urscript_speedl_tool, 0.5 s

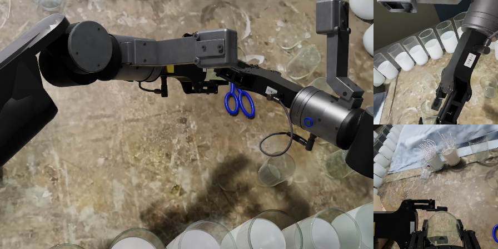R 205 649 367, -56 55 62, 82 50 30, 48. L 189 661 373, 81 50 30, 11 38 -92, 46. Camera 864, 19 91 37, 98 -21 0

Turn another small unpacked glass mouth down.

speedl(in_tool([0.006, 0.001, -0.011, -0.01, 0.01, 0.01]), a=5) # right
rq_move(35) # right
speedl(in_tool([0.001, 0.002, 0.000, 0.00, 0.00, 0.00]), a=5) # left
rq_move(255) # left
